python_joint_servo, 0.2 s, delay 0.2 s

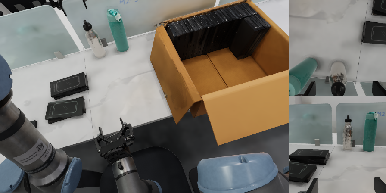R joints 11 -139 -105 40 26 21, 242 228 145, 81 57 -17, 57 -82 1, 87. L joints -81 -109 -64 -97 90 155, 639 446 355, 0 0 -100, -56 83 0, 88. Camera 71 -12 757, 45 18 -88, 20 -97 -10
right.servo_j([0.195, -2.430, -1.824, 0.706, 0.446, 0.362])
right.gripper.move(0.087)
left.servo_j([-1.407, -1.898, -1.125, -1.688, 1.571, 2.703])
left.gripper.move(0.088)

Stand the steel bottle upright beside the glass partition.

finish()
